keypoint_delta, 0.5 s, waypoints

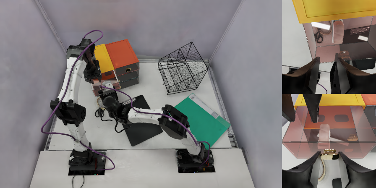R -195 765 499, -36 9 93, 93 -2 36, 35. L -251 708 528, -3 95 30, 96 -6 28, 32. Camera 970, 0 85 53, 100 0 0

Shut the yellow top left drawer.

R477499559530502511465504486 L417499480516497500512494530
